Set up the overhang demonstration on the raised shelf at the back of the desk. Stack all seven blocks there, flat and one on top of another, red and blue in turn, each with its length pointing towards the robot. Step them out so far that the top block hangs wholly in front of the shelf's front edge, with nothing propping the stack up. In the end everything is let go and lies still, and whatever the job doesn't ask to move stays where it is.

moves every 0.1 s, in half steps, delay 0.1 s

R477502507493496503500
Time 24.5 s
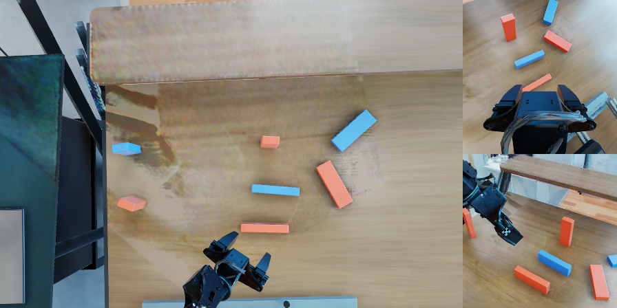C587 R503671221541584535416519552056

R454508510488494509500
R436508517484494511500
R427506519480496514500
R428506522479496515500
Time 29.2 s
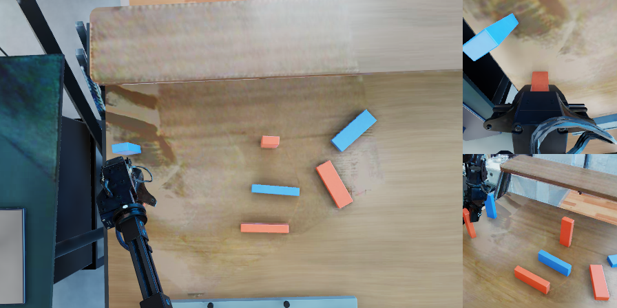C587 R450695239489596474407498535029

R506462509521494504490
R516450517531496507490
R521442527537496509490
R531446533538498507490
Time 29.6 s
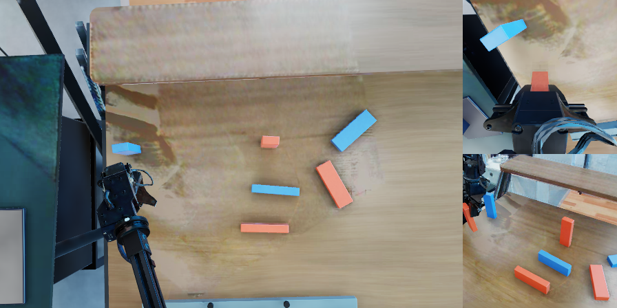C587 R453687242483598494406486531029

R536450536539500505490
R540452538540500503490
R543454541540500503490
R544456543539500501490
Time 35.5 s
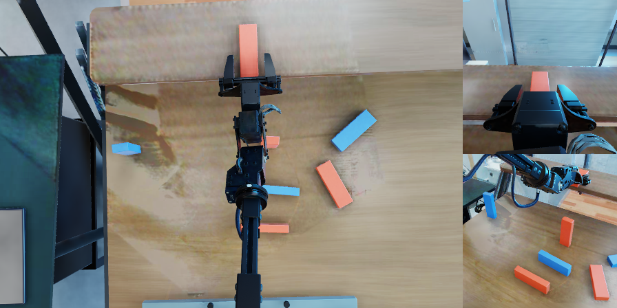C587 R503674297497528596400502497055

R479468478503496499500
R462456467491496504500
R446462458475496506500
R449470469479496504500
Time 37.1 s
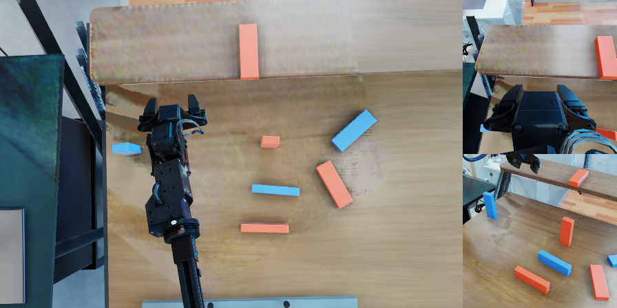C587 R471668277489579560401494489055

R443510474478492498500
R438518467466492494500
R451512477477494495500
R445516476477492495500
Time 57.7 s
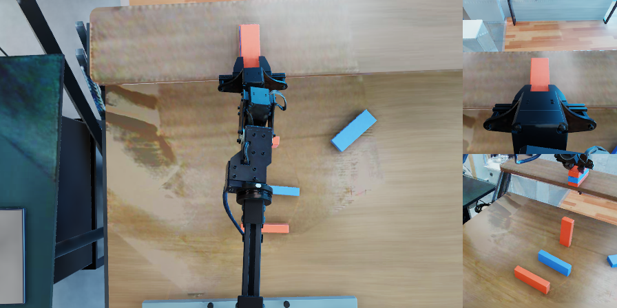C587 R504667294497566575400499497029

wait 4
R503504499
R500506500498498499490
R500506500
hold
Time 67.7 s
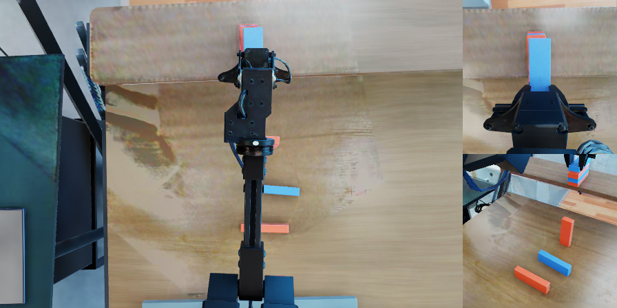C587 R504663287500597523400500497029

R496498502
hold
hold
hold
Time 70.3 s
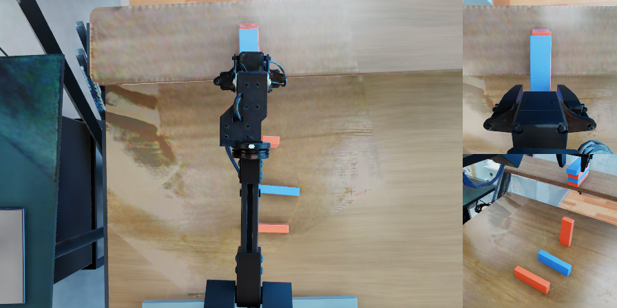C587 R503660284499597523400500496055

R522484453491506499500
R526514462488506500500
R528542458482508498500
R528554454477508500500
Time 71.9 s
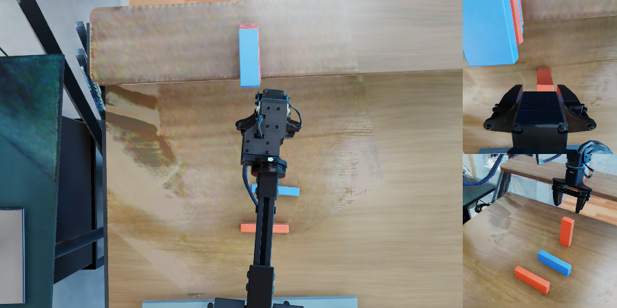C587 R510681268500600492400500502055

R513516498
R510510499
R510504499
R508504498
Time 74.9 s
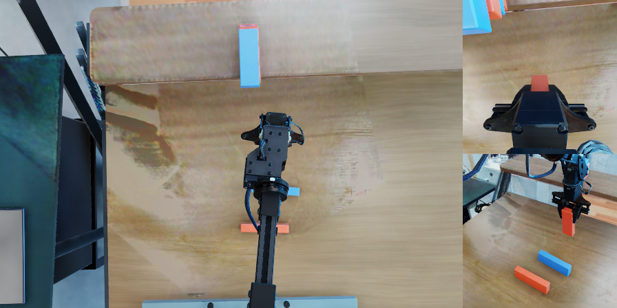C587 R513685266504599515400504505029

R494438491538500495490
R491440492540498496490
R490440494540498496490
R487440494540498496490
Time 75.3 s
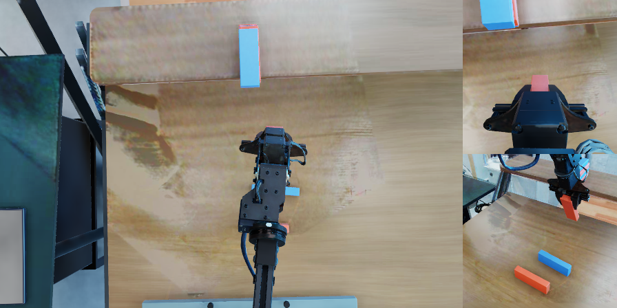C587 R513673264508591541400506507029

R489440498542498497490
R487442499542498497490
R487442502540498499490
R485442505540496499490
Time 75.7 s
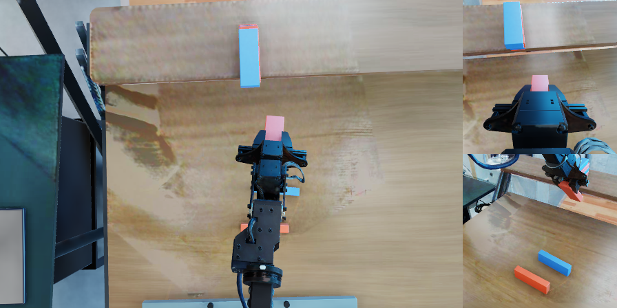C587 R512662265510575566401506508029

R485442509540496499490
R483444513540494499490
R481446524539494501490
R479448534539494501490
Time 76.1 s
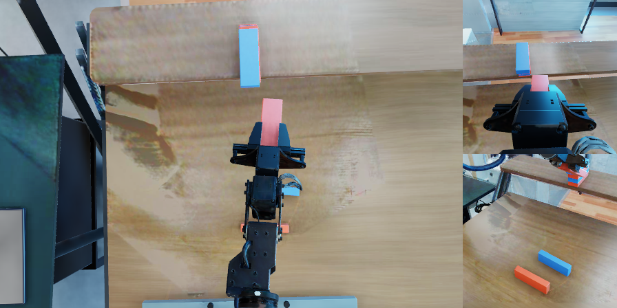C587 R510652268509553584400505507029

R478460547539492501490
R474472557538490502490
R475506560533490504490
R478522555526490504490
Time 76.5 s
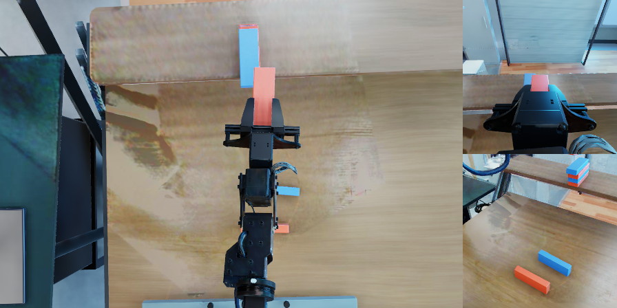C587 R507647279503527596400503502029

R482532545518492504490
R487520532514496504490
R489516522511496502490
R487518518511496502490
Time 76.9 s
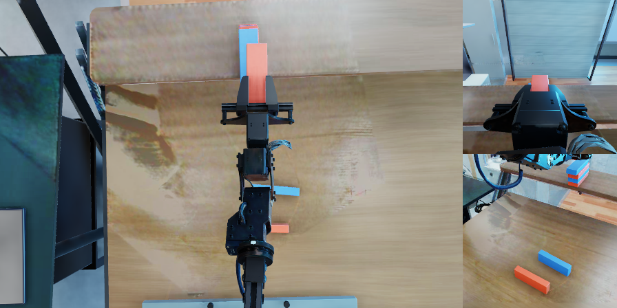C587 R505652285500519598400502500029

R490520513508496502490
R491516511505496503490
R490510508505498503490
R492510509505498503490
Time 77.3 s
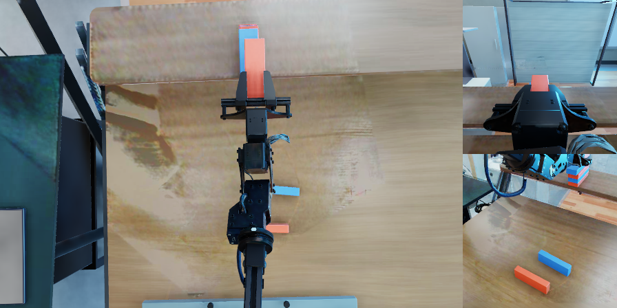C587 R505656287499515599400501498029

R492510509506496501490
R492510509506498501490
R493506507
R493500503
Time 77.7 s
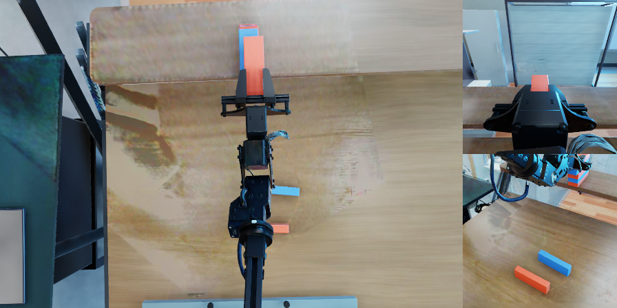C587 R505658288498513599400501498029

R492496502
R492496502
R493496500
R493496500
R495498501
R495498501
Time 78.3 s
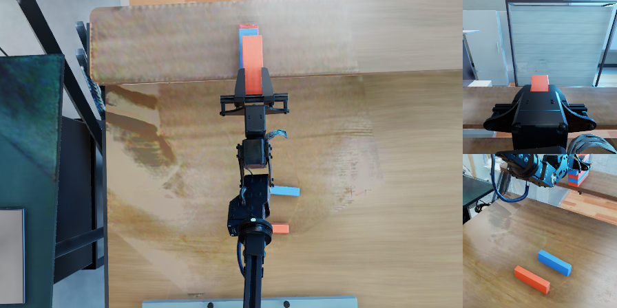C587 R504658288497512599400501497029

hold
hold
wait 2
R501506503
R501512503
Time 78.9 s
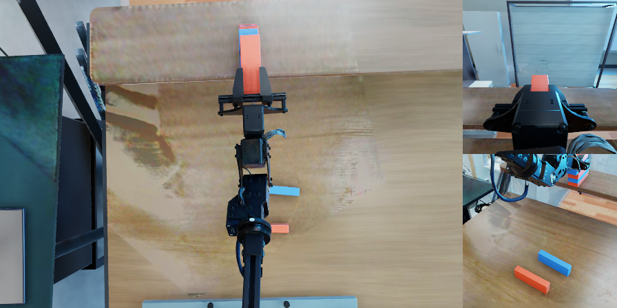C587 R504658289497512599400501497029

R500514504
R501510503
R501506503
R501506503499498502490
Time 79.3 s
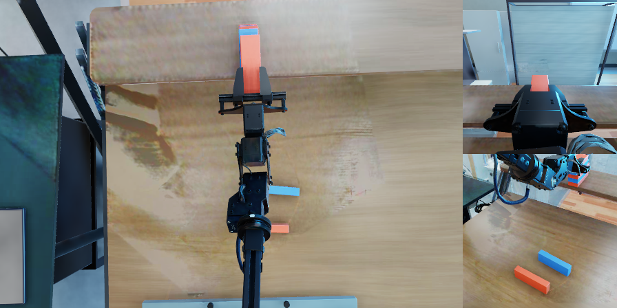C587 R504660289497512599400500497029

R499504502
hold
hold
hold
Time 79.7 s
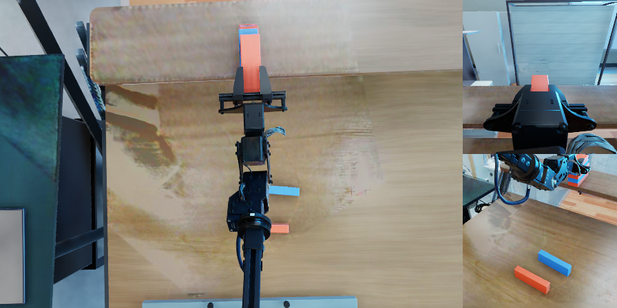C587 R504660289497512599400499497029

R503504499
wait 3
R500500500500500500528
R500500500501500498528
R500502500500500500520
hold
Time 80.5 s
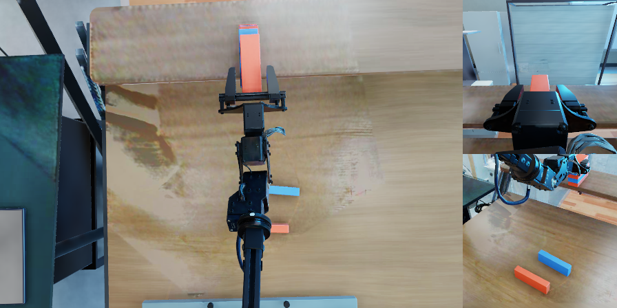C587 R504661289497512599400499497055

R502482485497502501500
R507464469496502500500
R511460460496490495500
R511472455494478491500
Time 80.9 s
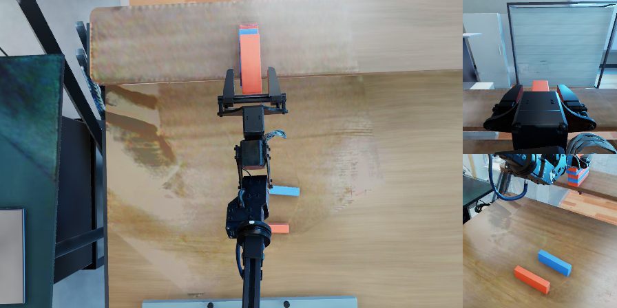C587 R502654286492512599400501492055

R525492455489478491500
R528498454492478490500
R528510451490474489485
R528516447488470488485
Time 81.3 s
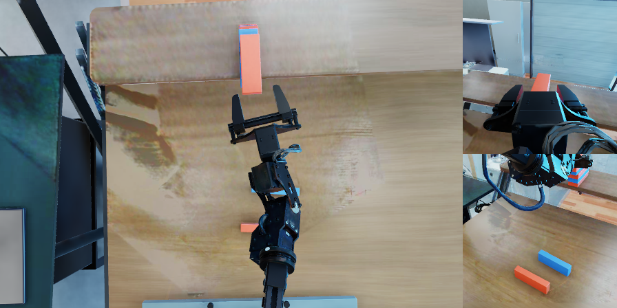C587 R506655277474522594404507472050

R531524449486470489491
R530530451485470491500
R533526454488470488500
R534524460489470487500
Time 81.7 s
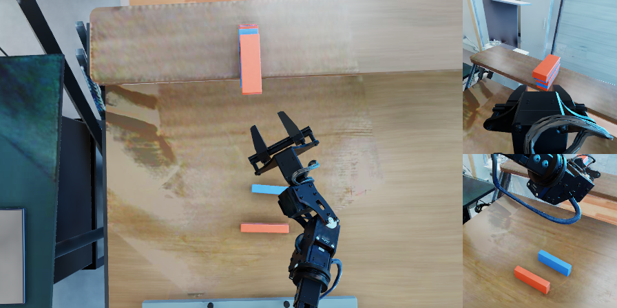C587 R512661266453535581417514446041

R532530459488472488500
R529536457487470487500
R527536460487468487500
R528536461488470488500
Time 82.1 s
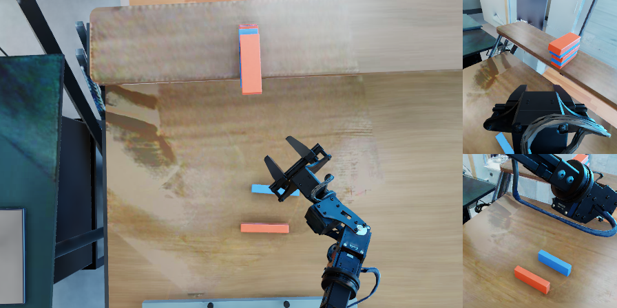C587 R516668258442547566431515429041

R526542462488470488500
R526542462487470487500
R524546465487468487500
R522548469487468487500
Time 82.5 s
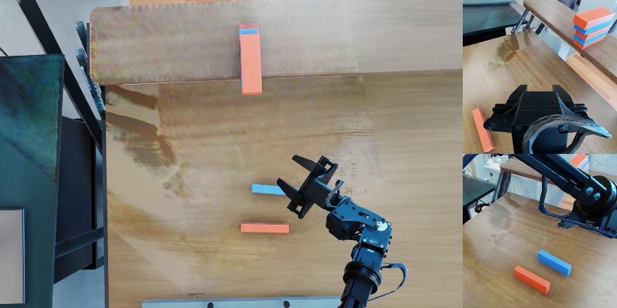C587 R520676251433559546451512414041

R519550472488468488500
R516550474488466488500
R513548480488470488500
R508542486489474491500
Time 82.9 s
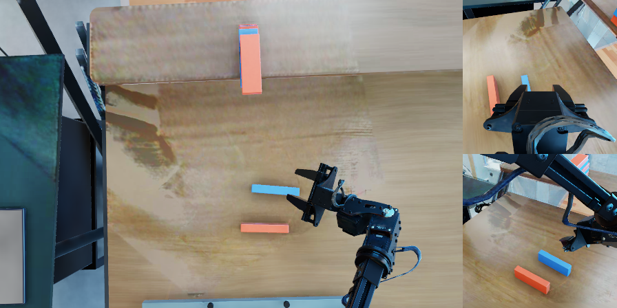C587 R524687245432569525472507404041

R505534489493478493500
R500520496498488496500
R498516499498490496500
R500516500498488496500
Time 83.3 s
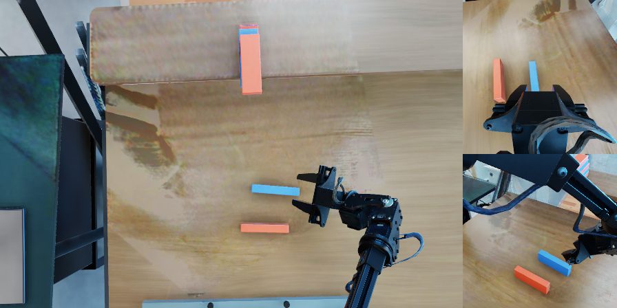C587 R525692244433572515482504402041

R498518499497488498500
R499516497497492498500
R498514499498492496500
R498514499499490497500
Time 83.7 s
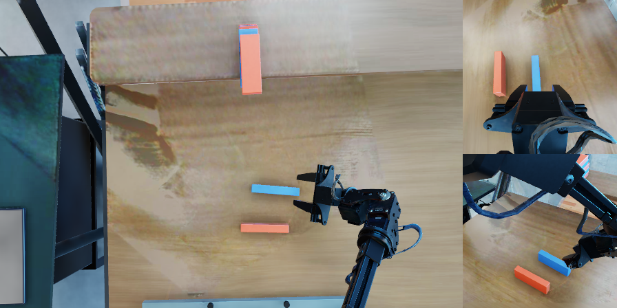C587 R526695244434574510487501401041

R500514500499490497500
R498510499498494499500
R497504501
hold
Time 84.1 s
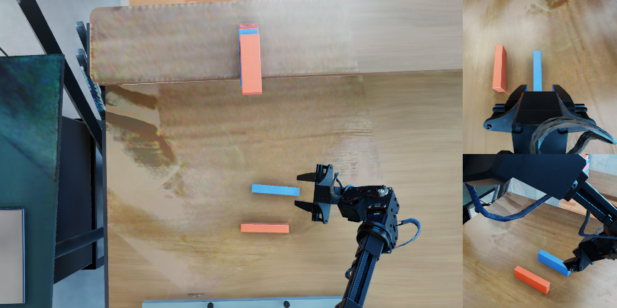C587 R526697243434575507490501400041

hold
hold
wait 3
R499514502
R501528505503502499500
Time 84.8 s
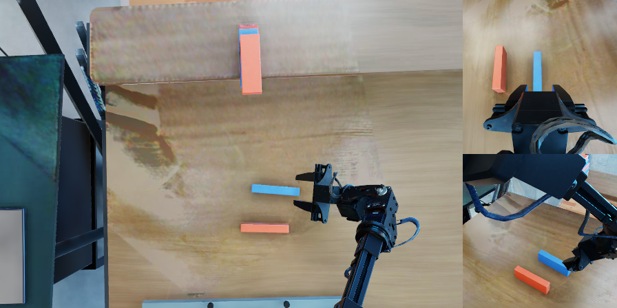C587 R526698244434575506492501400041

R501540503
R499544497499502502500
R498534496
R499524497
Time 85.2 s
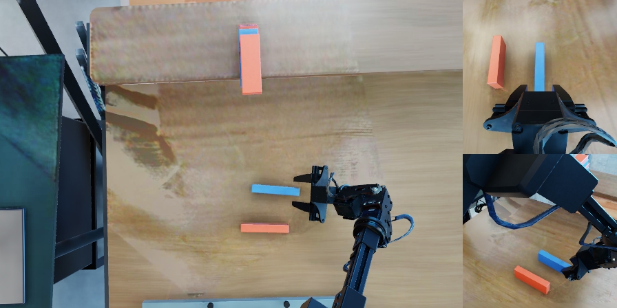C587 R525706242433574504493499400041

R502510501501502498466
R501504503501502498466
R501502503503502499478
R501500503502502501493
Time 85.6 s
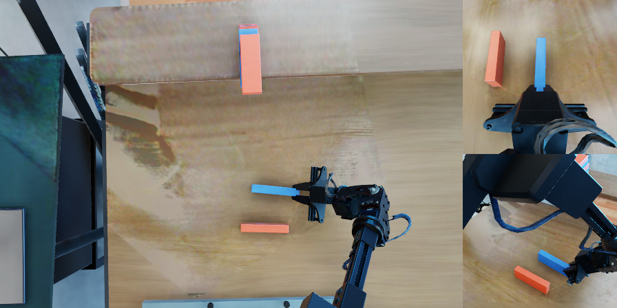C587 R526707242434575504494500400014

R501500503500502500493
R502500501500502500493
R498482499505508491490
R498464496509516485490
R499450497516520477490
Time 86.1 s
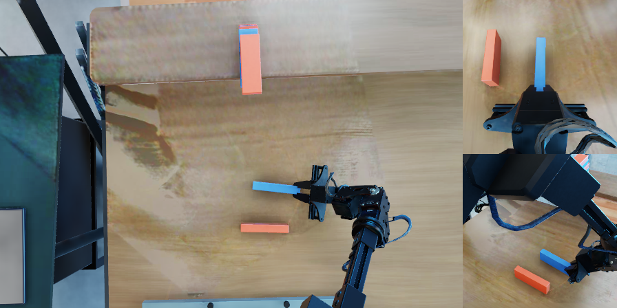C587 R526704243439578511489505401014

R500448500519522476490
R500448500520520475490
R499450502521520473490
R496450502522518471490
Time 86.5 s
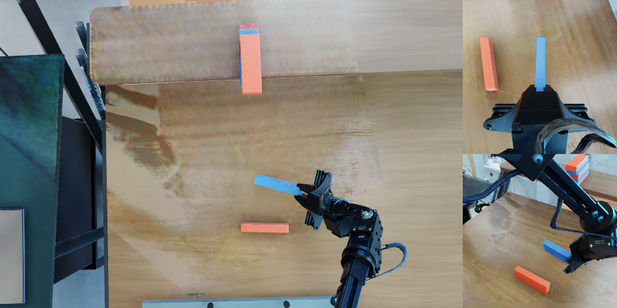C587 R527695244457585531477523405014

R495450501521518473490
R493450503523516474490
R493450503526516473490
R492448505526516473490
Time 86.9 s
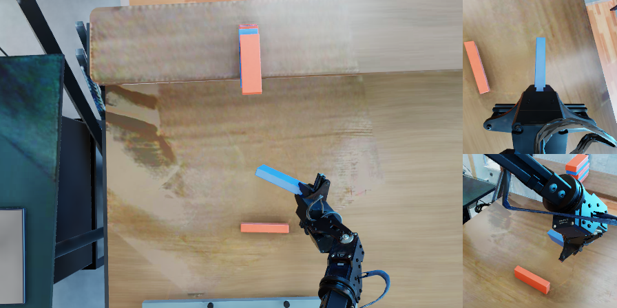C587 R526685245479585549472543414014

R491448504526514473490
R490446505526514476490
R487446506528514477490
R485444509531514477490
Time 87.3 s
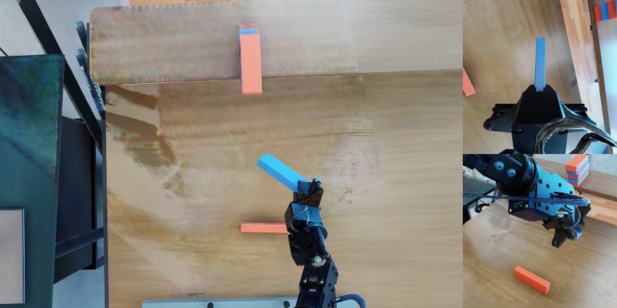C587 R525675246500575566473563427014

R484446511529512476490
R480444514528510477490
R477442514530512478490
R476438520533512480490
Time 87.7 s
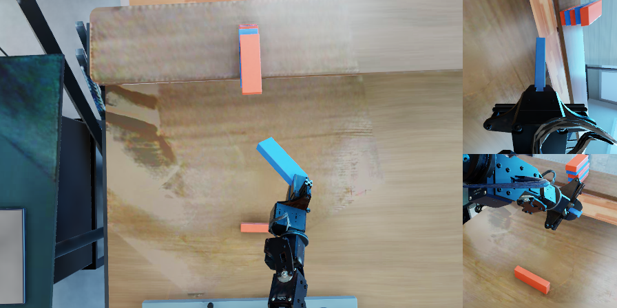C587 R522664249519558579479581446014

R473434525532510482490
R467440534532512482490
R461444537532514482490
R454452545530516486490
